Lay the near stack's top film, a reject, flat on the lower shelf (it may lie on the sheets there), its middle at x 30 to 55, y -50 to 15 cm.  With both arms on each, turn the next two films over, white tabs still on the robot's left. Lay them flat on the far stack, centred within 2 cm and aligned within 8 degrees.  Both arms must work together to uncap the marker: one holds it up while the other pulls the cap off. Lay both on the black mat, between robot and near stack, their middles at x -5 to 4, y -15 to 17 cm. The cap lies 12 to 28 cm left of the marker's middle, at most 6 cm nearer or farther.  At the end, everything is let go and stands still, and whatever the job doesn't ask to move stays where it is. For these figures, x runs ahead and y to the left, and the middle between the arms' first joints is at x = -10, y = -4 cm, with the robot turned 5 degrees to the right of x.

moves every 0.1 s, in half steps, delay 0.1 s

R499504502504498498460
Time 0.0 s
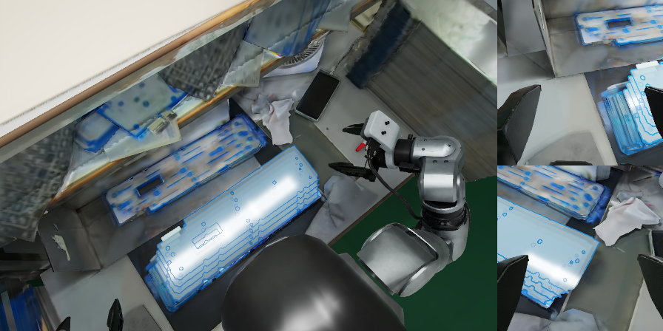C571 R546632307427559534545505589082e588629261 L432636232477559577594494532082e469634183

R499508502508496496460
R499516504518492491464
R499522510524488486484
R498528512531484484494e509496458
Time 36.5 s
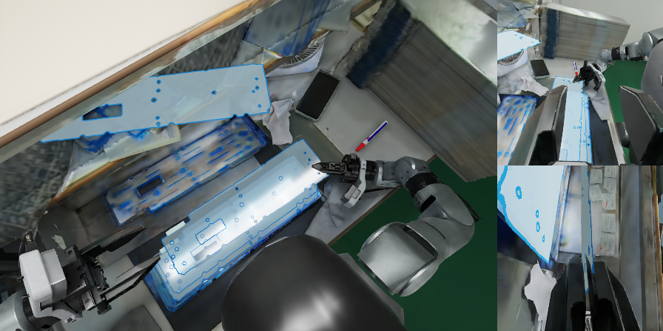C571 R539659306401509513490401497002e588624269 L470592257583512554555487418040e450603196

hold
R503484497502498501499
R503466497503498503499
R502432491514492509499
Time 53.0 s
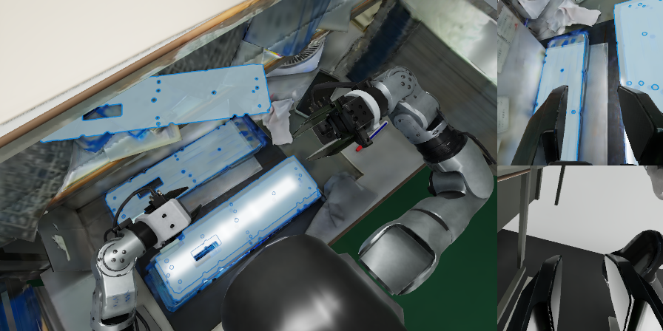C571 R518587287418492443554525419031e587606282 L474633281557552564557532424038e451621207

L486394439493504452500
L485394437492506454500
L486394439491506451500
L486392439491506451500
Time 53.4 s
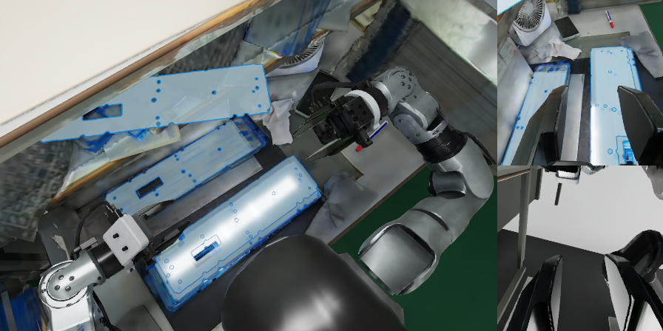C571 R518587287418492443554525419031e587606282 L473615270572537559560512421038e450617203

L487392437493506450500
L488402443493506455500
L488412448493506458500
L490446468495504472500
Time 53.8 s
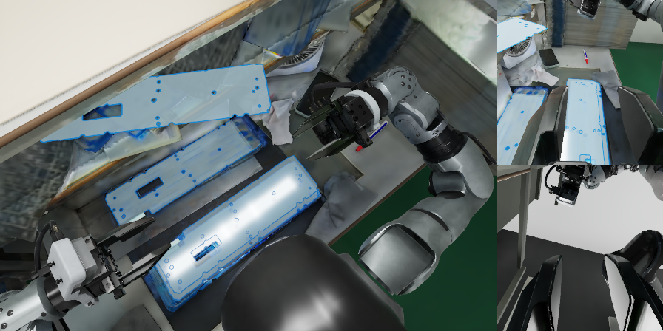C571 R518587287418492443554525419031e587606282 L471597260581519555557493418038e449611201

L494476485497502485500
L495494496500500494500
L494496498
L494496498
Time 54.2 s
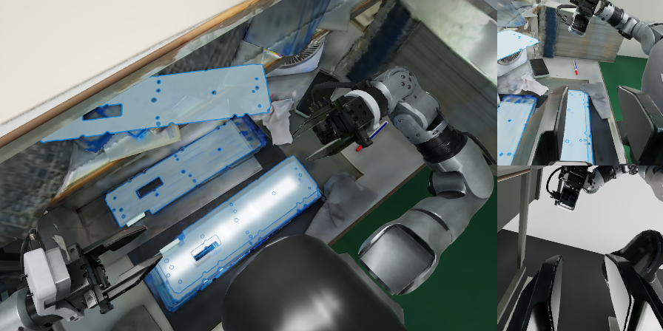C571 R518586287418492443554525419031e587606282 L471592258584513553555488417038e449609200

L496496499
L496498499
hold
hold
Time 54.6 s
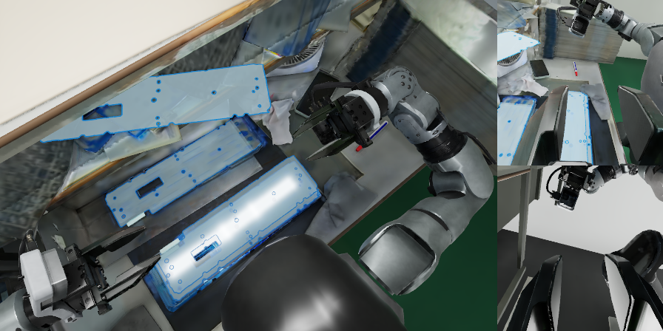C571 R518586287418492443554525419031e587606282 L470592257584512553555488417038e449609200

hold
hold
R498506509491506498500e503504497
R496520539472518490500e505508491
R495548577443534481500e510516485
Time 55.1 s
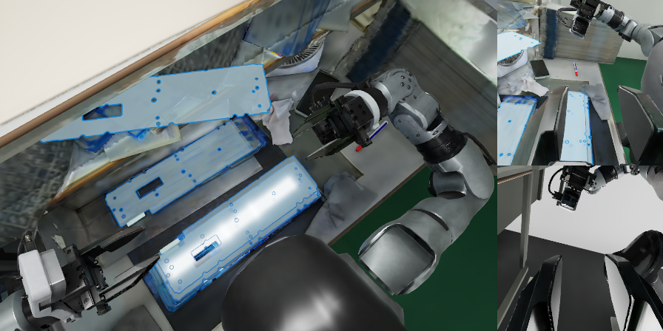C571 R518587289417491445552522417031e587607281 L470592257584512554555487417038e449609200

R504586610418550470500e512522476
R520636626397562461500e517528467
R543680617385568451500e518528460
R567716585379566445500e519526456
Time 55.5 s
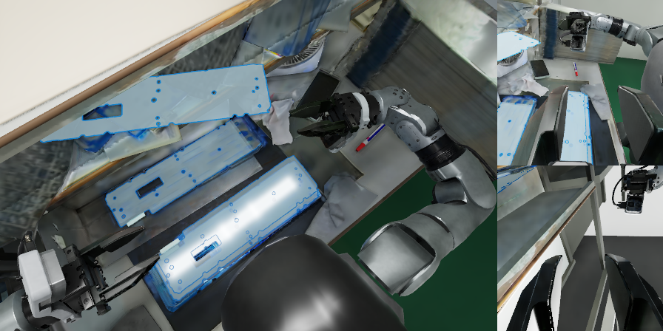C571 R520605308402490482521469407031e590610277 L470592257584512554555487417038e449609200

R587730539379560445500e519522453
R597724493385552448500e516518453
R594694456398542454500e513512456
R579648441419530463500e511508465
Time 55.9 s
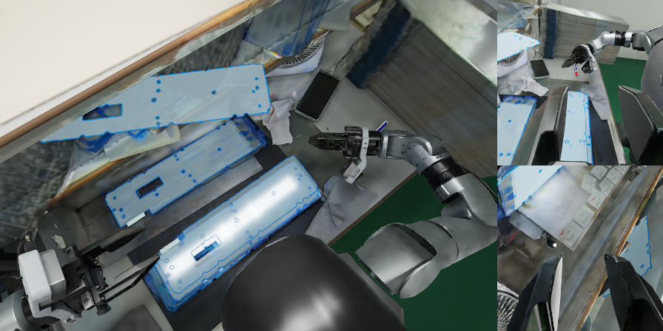C571 R536645315404524516471417453031e593614269 L470592257584512554555487417038e449609200

R551592449446518478500e506504477
R523544470474508491500e502502488
R507516482488502498500
R501506490
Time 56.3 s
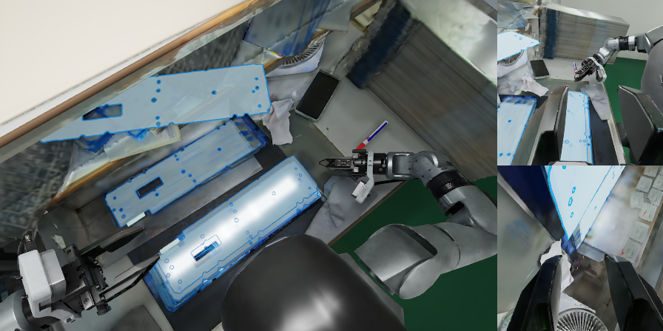C571 R545659308410541517456412481031e594615265 L470592257584512554555487417038e449609200

R499504492
R499504492
R501504493
R500504494
R500502494
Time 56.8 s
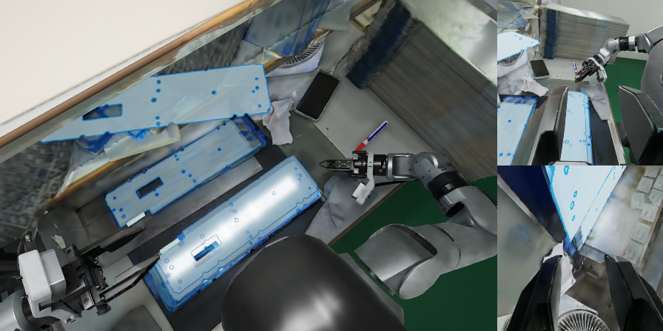C571 R545660308410541517456412482031e594615265 L470592257584512554555487417038e449609200

hold
hold
hold
hold
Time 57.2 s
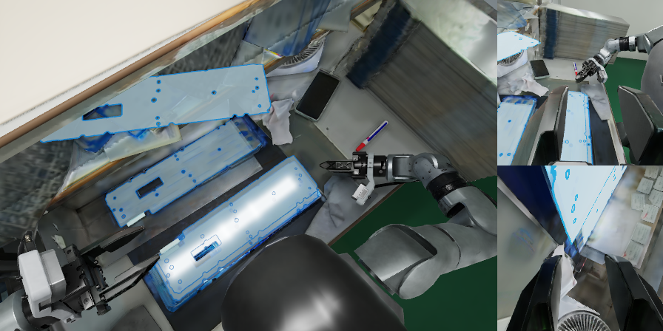C571 R545660307410541516456412483031e594615265 L470592257584512554555487417038e449609200

R497510500
R496522502
R500530500
R500534497
R497536495
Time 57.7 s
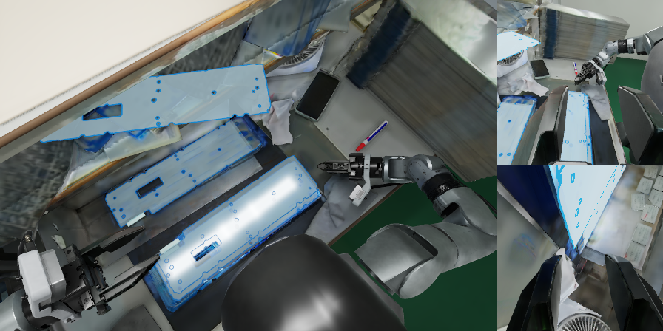C571 R544663307410539516458411483031e593618265 L470592257584512554555487417038e449609200

R495538493
R497532495
R492522491
R489516488
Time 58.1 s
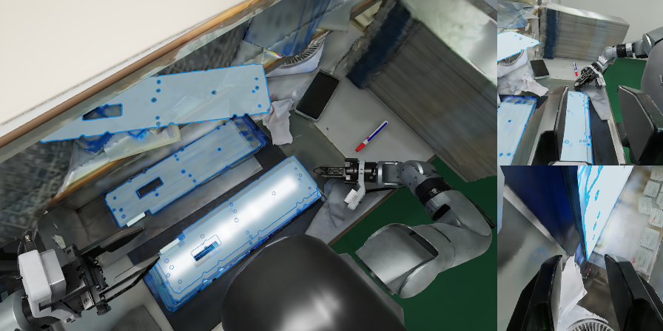C571 R543667306410540516458411484031e592620265 L470592257584512554555487417038e449609200

R482510487
R488506493
R488504493
R489506491
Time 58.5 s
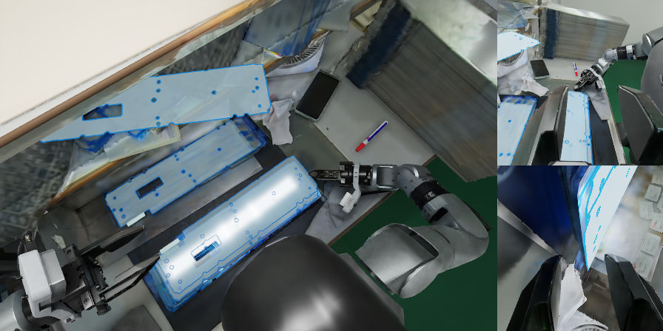C571 R540669304410540516457411483031e591622264 L470592257584512554555487417038e449609200

R491504492
R495502496
hold
R498502499501500498475
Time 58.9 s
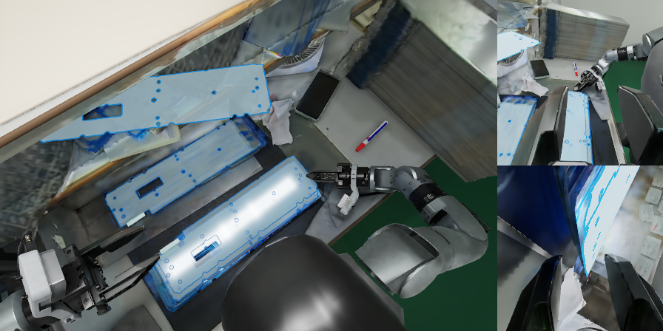C571 R539669303410541516457411483031e591622263 L470592257584512554555487417038e449609200

R498502499501500498475
R500500500500500500488
hold
hold
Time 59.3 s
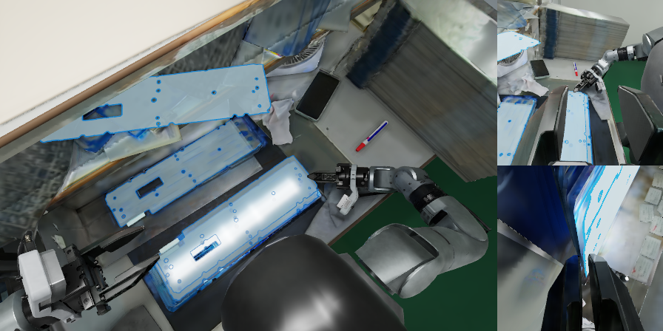C571 R538669303410541516457411483005e591622263 L470592257584512554555487417038e449609200

hold
R506500502
R509496505
R506496505
R508498506
R509498508
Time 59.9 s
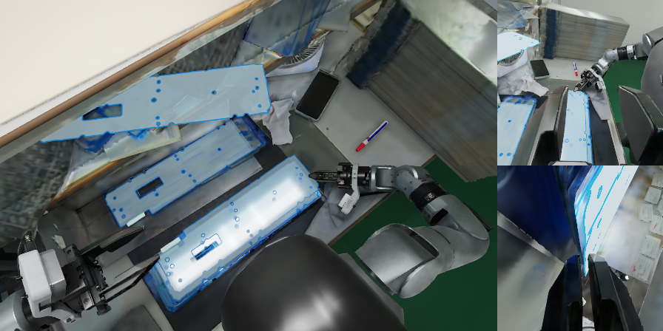C571 R539669304410541516457411483004e591622263 L470592257584512554555487417038e449609200

R511500509
R510500506
R510500506
R509502505
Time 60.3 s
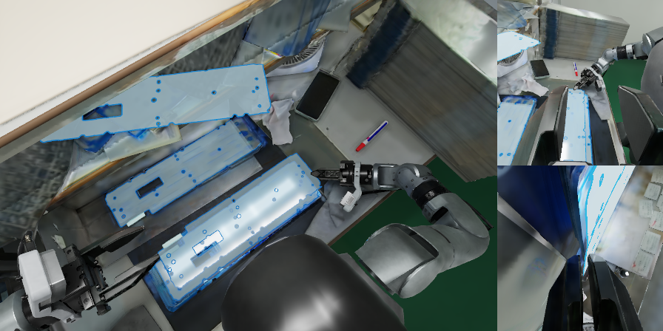C571 R540669305410540516458411483004e591622264 L470592257584512554555487417038e449609200

R509502505
R507504504
R507502504
R510504503
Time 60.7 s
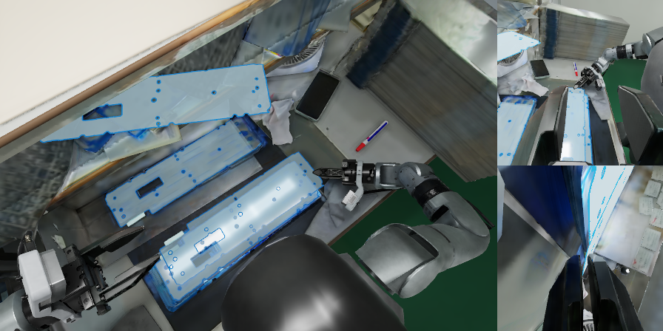C571 R542668306410539517458411484004e591621265 L470592257584512554555487417038e449609200

R510504503
R510504503
R509504505
R509504505
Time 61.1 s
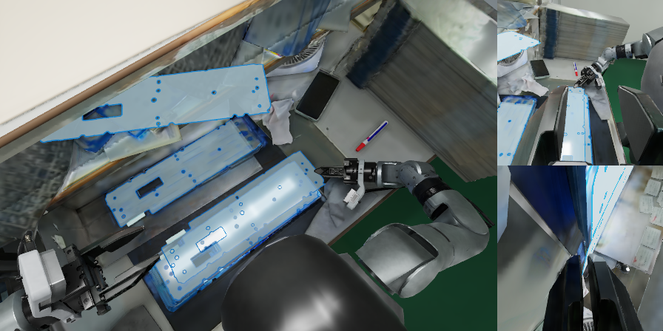C571 R543668307410539517458411484004e591621265 L470592257584512554555487417038e449609200

R509504502e502488510
R507504501e502488507
R504504501
R503504500
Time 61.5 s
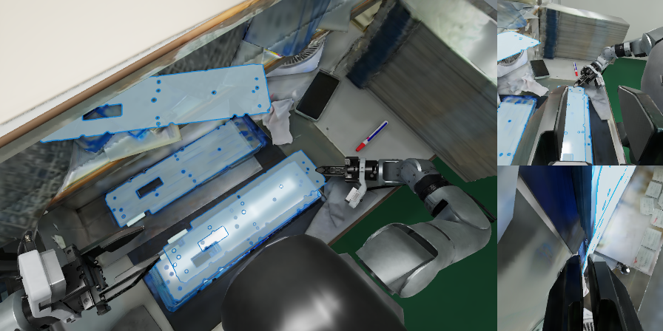C571 R544668307410540516457411483004e591620267 L470592257584512554555487417038e449609200

R503502500
hold
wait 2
R503502500500500497531
R502502501501500498531
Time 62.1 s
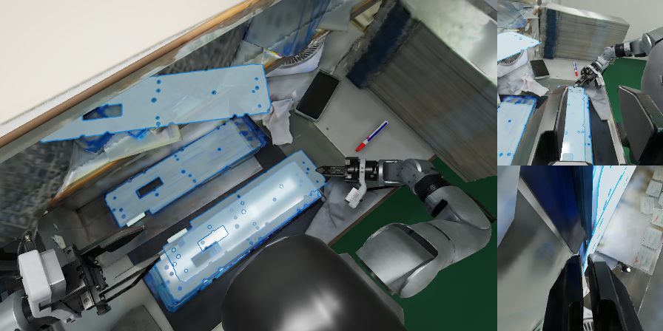C571 R544669307410541516457411483010e591620267 L470592257584512554555487417038e449609200

R499496502502498501518
R497496500
hold
hold
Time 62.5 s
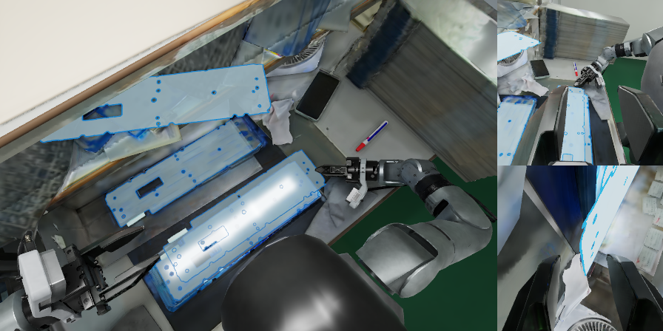C571 R544669307410541516456412483034e592620267 L470592257584512554555487417038e449609200

hold
R493502496500502500500
R486504491
R478502486
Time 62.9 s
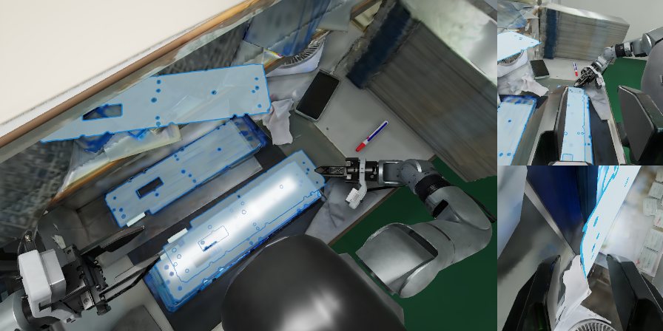C571 R544669307411542516456412483034e592620266 L470592257584512554555487417038e449609200

R473500485500504503500
R473500485500506503500
R476500488500506503500
R484498494
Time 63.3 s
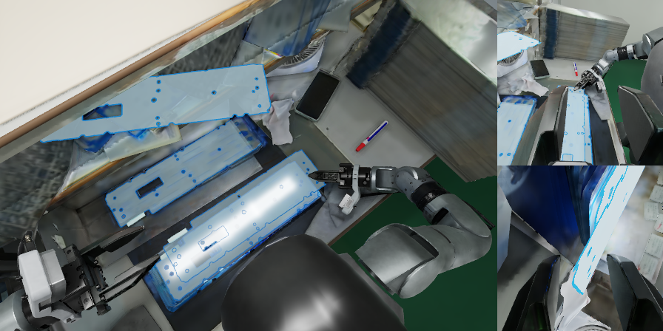C571 R540671304411542517455412484034e592621264 L470592257584512554555487417038e449609200

R491496498
R497498500499502502480
R497496500500502503480
R499498502500502503490
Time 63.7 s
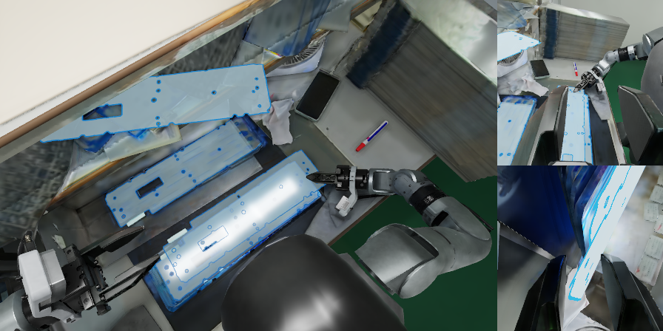C571 R538670303411541518456412483021e592622262 L470592257584512554555487417038e449609200

hold
hold
hold
R500492500495500509500
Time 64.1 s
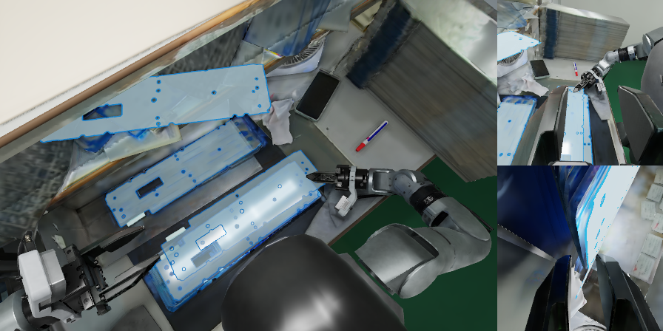C571 R538670303410540519457411483017e592622262 L470592257584512554555487417038e449609200

R500482500492498516500
R500472497488498527500
R497464497487498531500
R497462497486498535500
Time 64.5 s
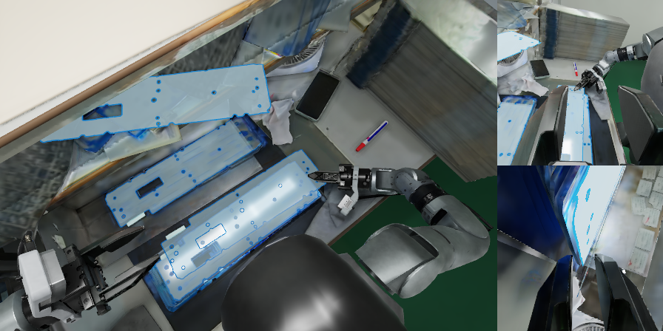C571 R539668303407533517465407488015e591622264 L470592257584512554555487417038e449609200

R498460499486496535500
R501464498489496532500
R501468498488496529500
R500480497493498518500
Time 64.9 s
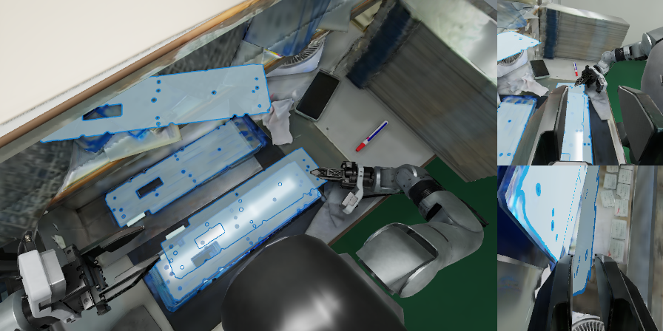C571 R538661303402515514484401495015e590623266 L470592257584512554555487417038e449609200

R500490497496498507500
R500494497500498503486
R498494499500498503486
R498494499
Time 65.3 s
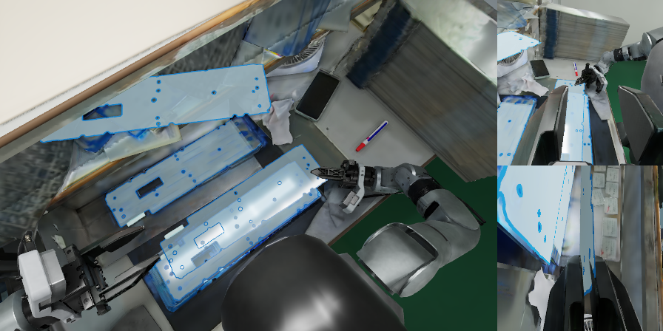C571 R538660303401510514490401497002e590623267 L470592257584512554555487417038e449609200

hold
hold
hold
R500482500
R501464498503498503499
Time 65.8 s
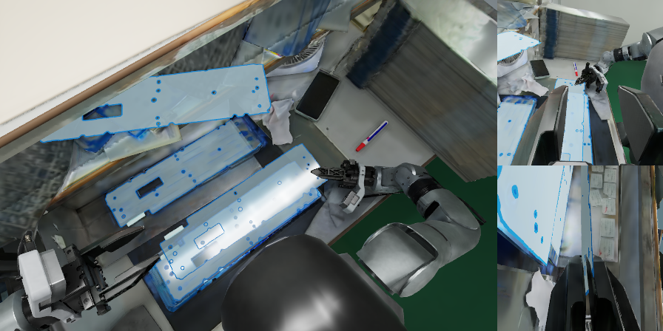C571 R538659303401509513490401496002e590622267 L470592257584512554555487417038e449609200

R504432493512492507499
R502408488521486515499
R491404489529482522499
R480408493535482524499
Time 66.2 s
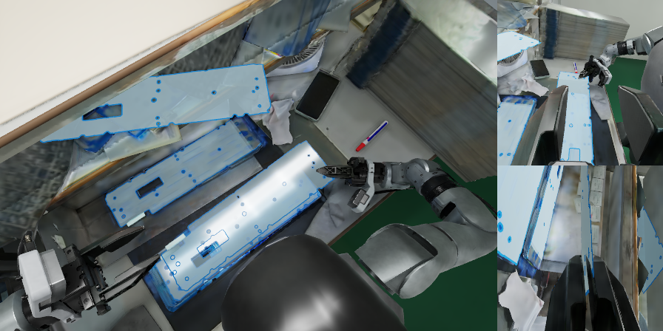C571 R539649301400506507493401489002e593617266 L470592257584512554555487417038e449609200

R471418497539484522499
R469426497539484519499
R464432499539484519499
R464434499539486519499
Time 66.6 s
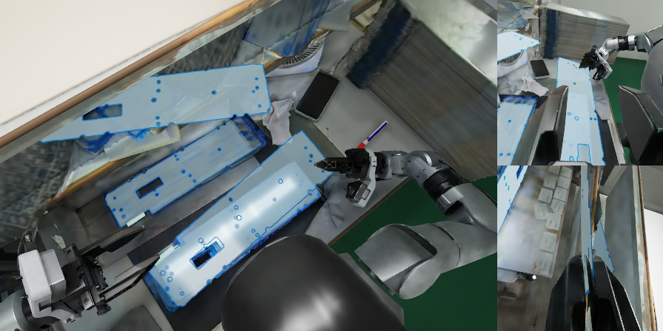C571 R534635300400493496508405469002e594615266 L470592257584512554555487417038e449609200

R464432499541486519499
R466432497541486519499
R466432497541486519499
R466432497540486521499
